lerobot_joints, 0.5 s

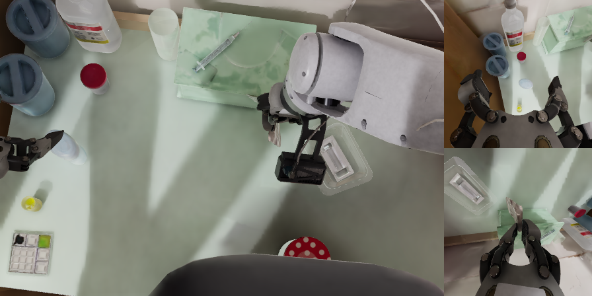R joints 28 -79 -46 -85 -105 -32 -33, 420 -28 168, -3 21 -98, -6 98 21, 8. L joints 108 -80 -123 -132 52 -31 -60, 359 354 234, 79 -20 -58, -26 -96 -3, 121. Camera 189 31 1040, 19 2 -98, 12 -99 0
{"right_j1.pos": 27.9, "right_j2.pos": -78.8, "right_j3.pos": -46.3, "right_j4.pos": -85.2, "right_j5.pos": -104.7, "right_j6.pos": -31.6, "right_j7.pos": -33.3, "right_grip.pos": 7, "left_j1.pos": 107.8, "left_j2.pos": -79.7, "left_j3.pos": -123.1, "left_j4.pos": -132.0, "left_j5.pos": 52.3, "left_j6.pos": -30.9, "left_j7.pos": -60.3, "left_grip.pos": 100}

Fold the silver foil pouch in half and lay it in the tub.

{"right_j1.pos": 25.0, "right_j2.pos": -80.5, "right_j3.pos": -40.7, "right_j4.pos": -82.3, "right_j5.pos": -85.8, "right_j6.pos": -49.7, "right_j7.pos": -16.5, "right_grip.pos": 0, "left_j1.pos": 107.8, "left_j2.pos": -79.7, "left_j3.pos": -123.1, "left_j4.pos": -132.0, "left_j5.pos": 52.3, "left_j6.pos": -30.9, "left_j7.pos": -60.3, "left_grip.pos": 100}
